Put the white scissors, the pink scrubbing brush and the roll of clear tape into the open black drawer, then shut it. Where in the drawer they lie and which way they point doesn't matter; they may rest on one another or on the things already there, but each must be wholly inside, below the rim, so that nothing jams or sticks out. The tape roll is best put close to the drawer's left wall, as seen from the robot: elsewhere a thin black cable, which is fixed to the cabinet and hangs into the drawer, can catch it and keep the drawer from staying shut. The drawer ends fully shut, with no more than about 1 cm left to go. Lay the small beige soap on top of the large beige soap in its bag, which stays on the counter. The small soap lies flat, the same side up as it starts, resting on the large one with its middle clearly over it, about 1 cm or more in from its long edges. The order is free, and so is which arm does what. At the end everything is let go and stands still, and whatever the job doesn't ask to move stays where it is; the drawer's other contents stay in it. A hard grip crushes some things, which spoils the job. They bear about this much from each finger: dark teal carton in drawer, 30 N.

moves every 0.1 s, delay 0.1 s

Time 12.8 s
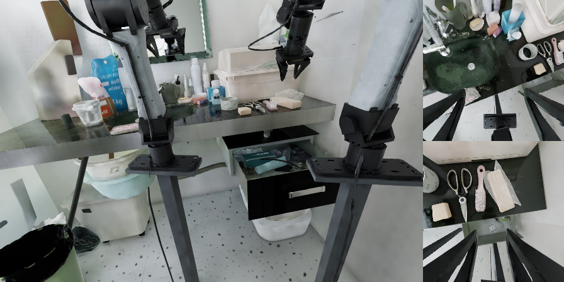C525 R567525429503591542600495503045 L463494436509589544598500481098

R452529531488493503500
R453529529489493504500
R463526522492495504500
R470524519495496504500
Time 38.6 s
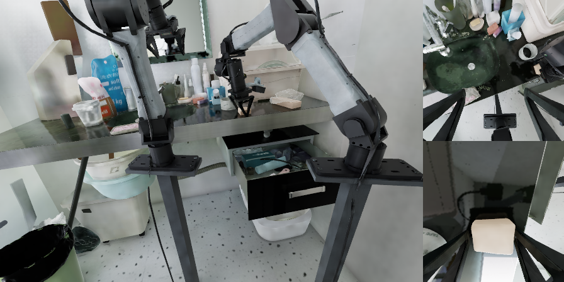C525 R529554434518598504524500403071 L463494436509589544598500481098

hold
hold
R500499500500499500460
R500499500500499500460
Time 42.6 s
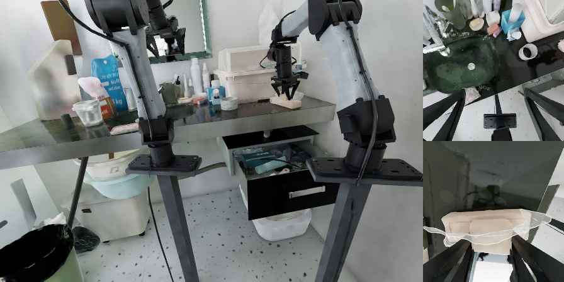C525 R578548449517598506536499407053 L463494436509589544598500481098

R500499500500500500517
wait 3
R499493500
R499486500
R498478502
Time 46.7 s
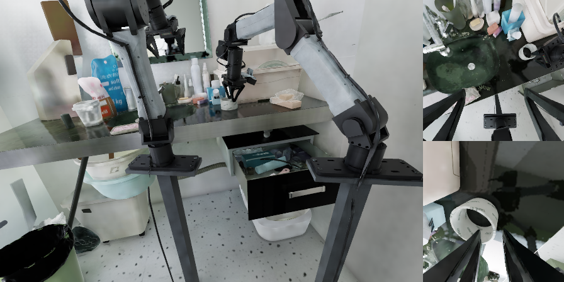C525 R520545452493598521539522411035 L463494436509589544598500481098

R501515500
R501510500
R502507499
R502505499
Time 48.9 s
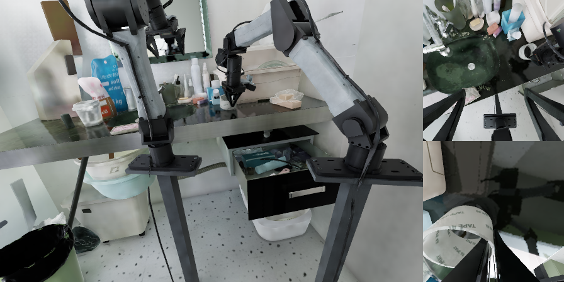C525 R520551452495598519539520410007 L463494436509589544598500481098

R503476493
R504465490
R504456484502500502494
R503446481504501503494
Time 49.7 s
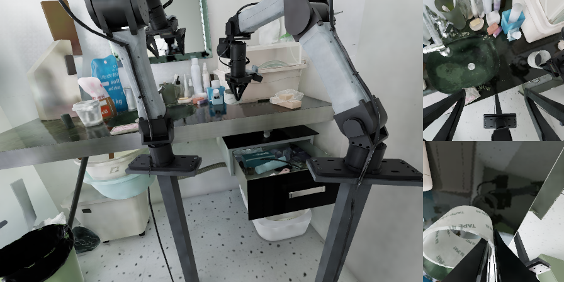C525 R525540433499599514539513409007 L463494436509589544598500481098

R523492436504504503494
R524499434505504503494
R523508438504505503494
R522516442504505503494
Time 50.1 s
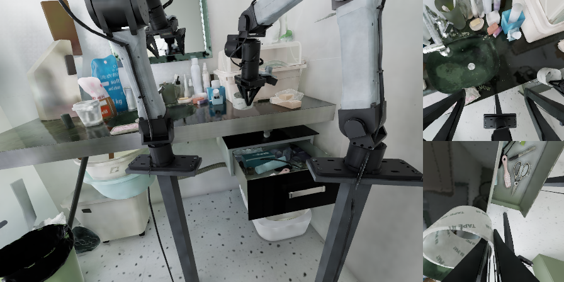C525 R532542413499599515537515408007 L463494436509589544598500481098

R519528455503506502494
R518537464502506502494
R515549477501506501494
R514556483499505501494
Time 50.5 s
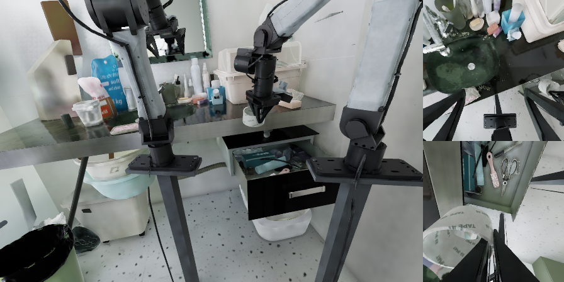C525 R539558397499599517533516407007 L463494436509589544598500481098

R511562493499505501494
R511568498497504499494
R508572501495504498494
R506571505495503499494
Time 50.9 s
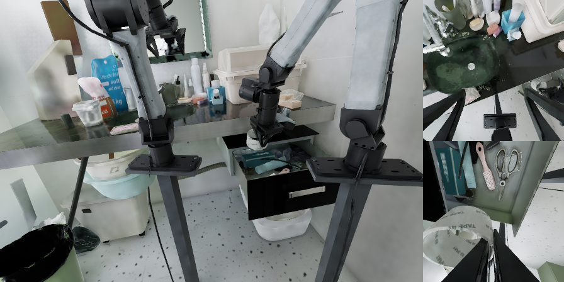C525 R540578396498598518530517406007 L463494436509589544598500481098

R499569507496502500494
R496568505495501500494
R493561504496500501494
R488553509498500503494
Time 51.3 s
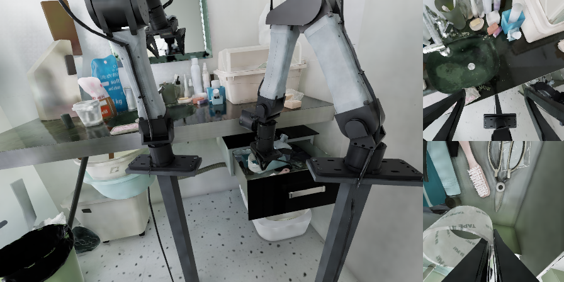C525 R541604397502599513528512405007 L463494436509589544598500481098

R487540511500500504494
R489534509499500503494
R492524507499500503494
R492517507500501504494
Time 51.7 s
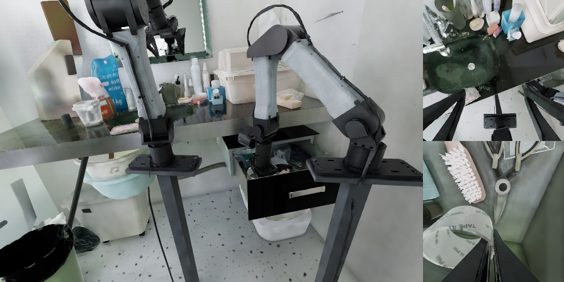C525 R540620398503599512529510405007 L463494436509589544598500481098

R492509507501501504494
R492506506501500504494
R492502506500500504522
R493500507500500503522
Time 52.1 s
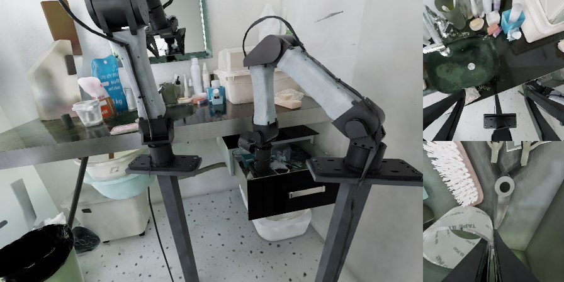C525 R540623398502599512529511405010 L463494436509589544598500481098

R492499507500501503515
R493499505500501503500
R494499505500501503500
R495500504
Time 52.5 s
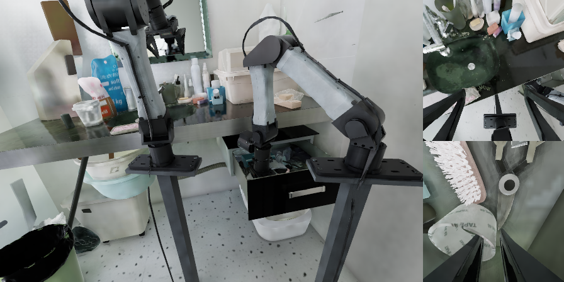C525 R539623399501599513528512405028 L463494436509589544598500481098

R496500503
R497500501
hold
hold
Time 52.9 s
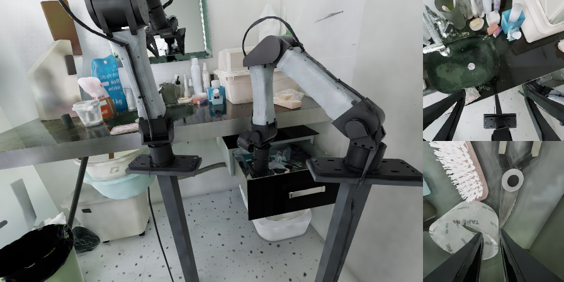C525 R538623399499599513528512405028 L463494436509589544598500481098

hold
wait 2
R501494501
R500487501
R499474503
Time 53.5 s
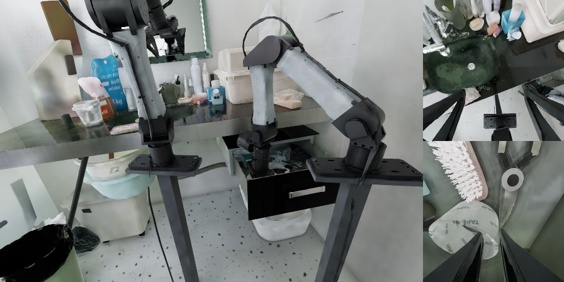C525 R538623399500599512528511405028 L463494436509589544598500481098

R496460506
R493444508505498503500
R493436506506496503500
R495431494507490501500
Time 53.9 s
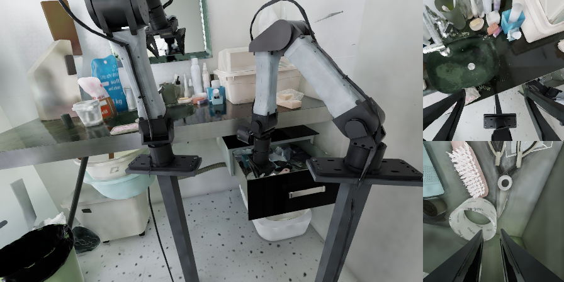C525 R539610399501599510528510404028 L463494436509589544598500481098

R495428485510484499500
R495437473512478497488
R496447468514474495488
R500467461515473492486
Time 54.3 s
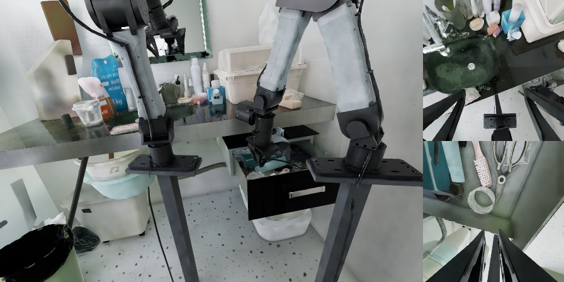C525 R537591392498599517541516410019 L463494436509589544598500481098

R502481457516473491492
R504499453516474489489
R506510452517475489494
R505518463516481491500
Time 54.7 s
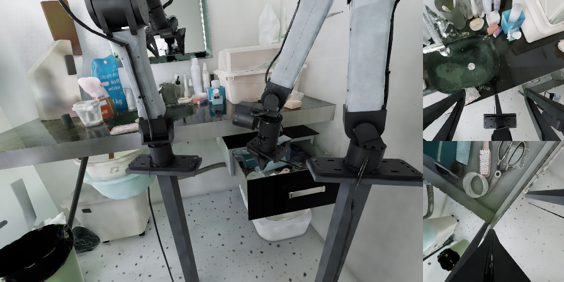C525 R535587373499595530572522434000 L463494436509589544598500481098

R508524472515487491500
R507529490514493492500
R504531502514496494500
R503531512513499496500
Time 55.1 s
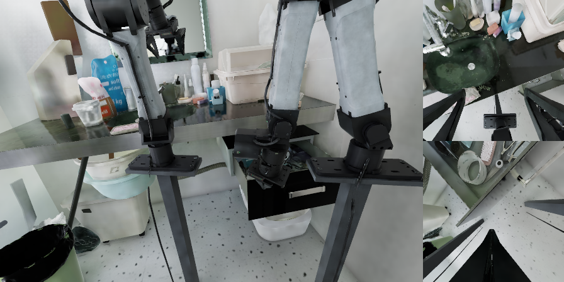C525 R535598366501592540582522447000 L463494436509589544598500481098

R499530516512499497500
R496522513509499498500
R499516510507499498500
R499506507505499499500
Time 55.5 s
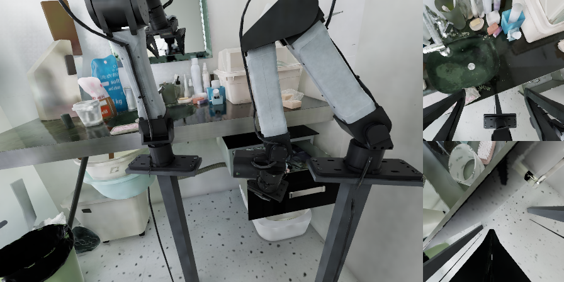C525 R534608368503589545582524448000 L463494436509589544598500481098

R500500506505498499500
R499497505504498500500
R499496505504498500500
R501497504504498499500
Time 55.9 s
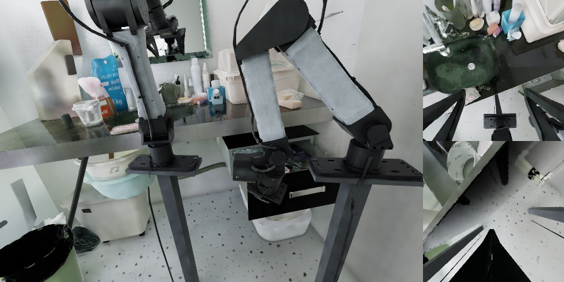C525 R534609368503589546582524449000 L463494436509589544598500481098

R501497504504498499500
R501497504503499499500
R502498502
R502499501
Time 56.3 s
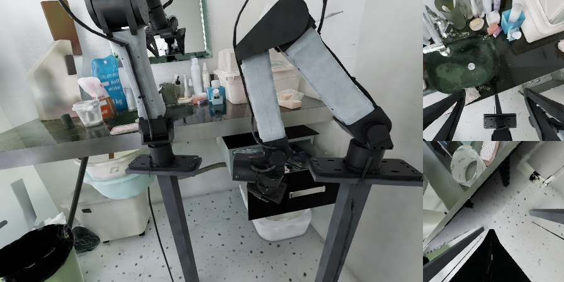C525 R534609369503587548583525450000 L463494436509589544598500481098

hold
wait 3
R499500504501500500500
R498500509502500501500
R498499516503501501500
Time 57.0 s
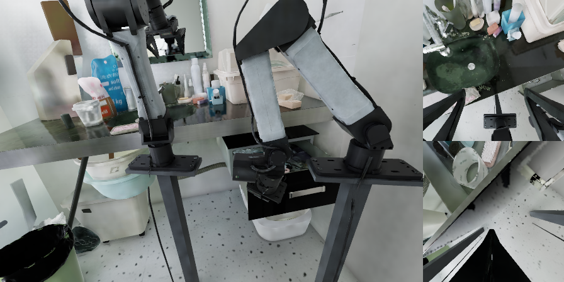C525 R533609370502587549583526451000 L463494436509589544598500481098

R500500522504501500500
R500500527506501500500
R498500531507500500500
R496499541509501500500
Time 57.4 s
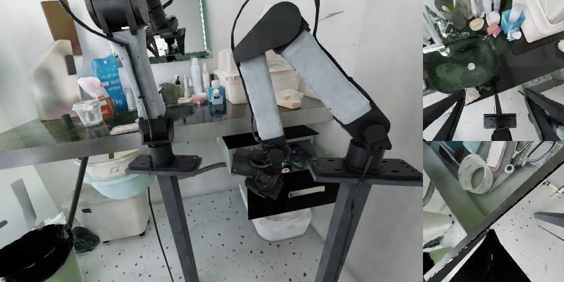C525 R533609377500586552581530450000 L463494436509589544598500481098

R495497549512502500500
R493496556514502500500
R492494560516502501500
R492494562516502501500
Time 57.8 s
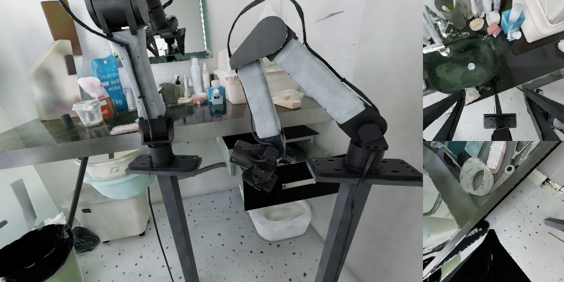C525 R531610390498581559578538451000 L463494436509589544598500481098

R492493563516502500500
R492493563516503500500
R492492563516503500500
R492492562515503501500
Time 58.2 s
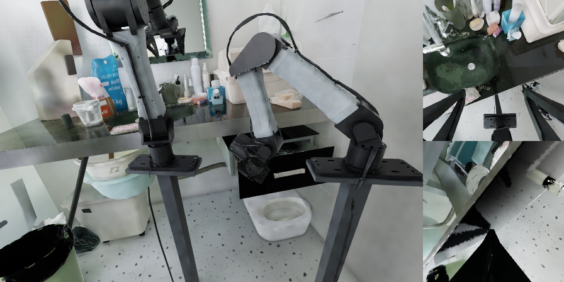C525 R528610407497573569576547454000 L463494436509589544598500481098

R492492561515503501500
R493491557514503501500
R493491553513503501500
R494491545511503501500
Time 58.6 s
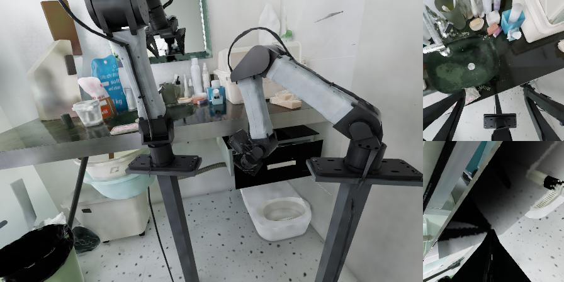C525 R526610423496564576574553459000 L463494436509589544598500481098

R495491540510502502500
R496492533508502502500
R496492529507502502500
R496493522506502502500
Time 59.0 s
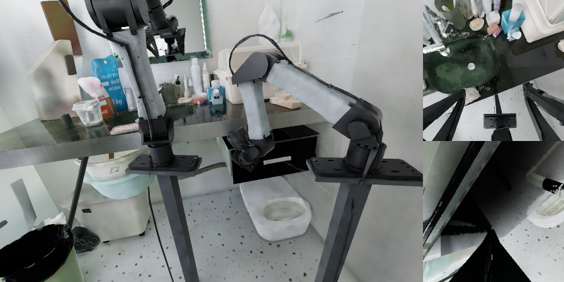C525 R525610430497560580574556461000 L463494436509589544598500481098

R497493516505502502500
R497493513504502502500
R497493512504502502500
R497493513504502502500
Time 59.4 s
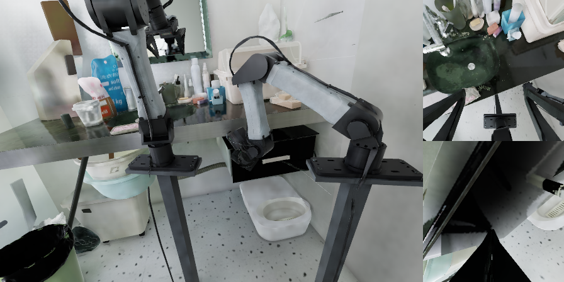C525 R525610431497559581574556462000 L463494436509589544598500481098

R497493512504502502500
R498493512503502503500
R498494509503501502500
R498495506
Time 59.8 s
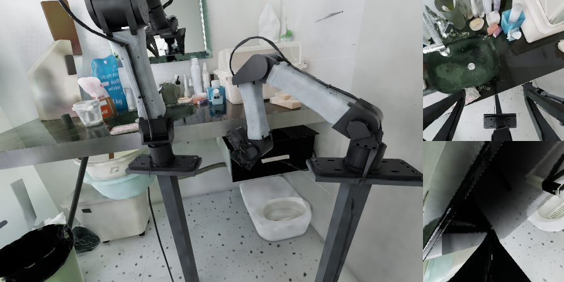C525 R525609433497558582573557462000 L463494436509589544598500481098

R498496505
R498496505
R498496505
R498496505
R498496505
R498496505
R498496505
R498496504
R498496505
R498496504
R499496499
R500496493
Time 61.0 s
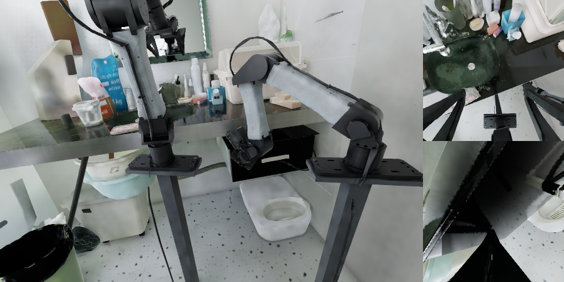C525 R525609433497557582573557463000 L463494436509589544598500481098

R502496482501501502515
R503497471500501501515
R505500460499501501540
R505503453497499500532
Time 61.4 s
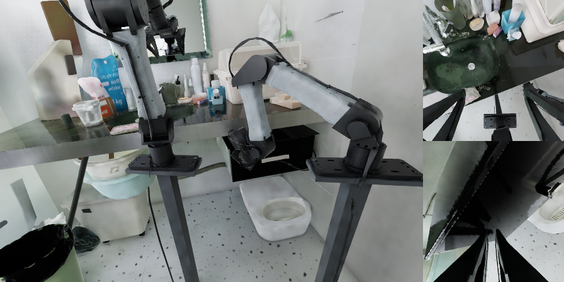C525 R526608431498554584571560463023 L463494436509589544598500481098

R505503458496499500529
R505503466496499500515
R503501477497500501507
R501501483497499501500
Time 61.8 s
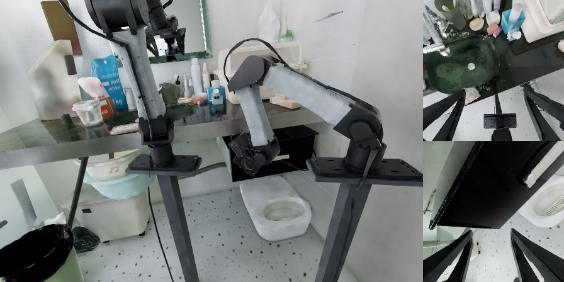C525 R527608421498554584572559463060 L463494436509589544598500481098

R501501486497499501500
R501501487497498500500
R500502486497497500500
R500502486496497500500
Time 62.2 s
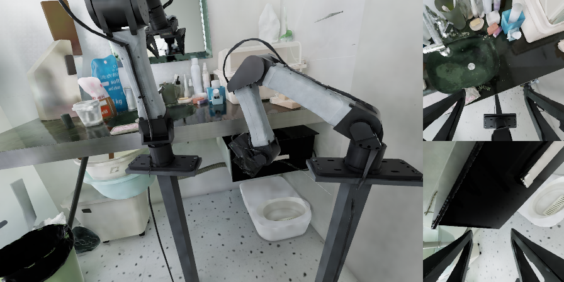C525 R527608421499554584571560463060 L463494436509589544598500481098

R499502489497498500500
R498500494498498501500
R496498498
R496498500
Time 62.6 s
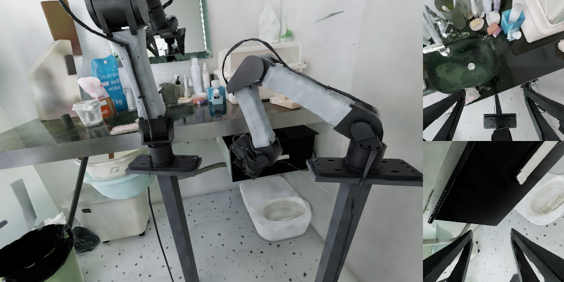C525 R528608418498555583572559462060 L463494436509589544598500481098

R496499500
R498500500
hold
hold
